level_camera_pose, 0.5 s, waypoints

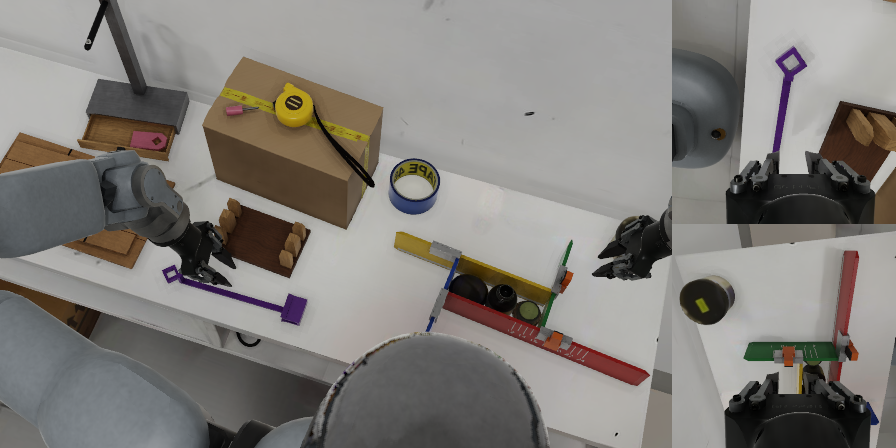R 404 1135 494, -30 94 14, -41 0 -91, 29. L -179 1255 527, 39 92 -6, 15 0 99, 32. Camera 1300, 0 90 44, 100 0 0
R601784373470594514459500409029 L455814382539592494515500599032

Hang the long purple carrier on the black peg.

R601784373470594514459500409030 L453815378539591488529499596032
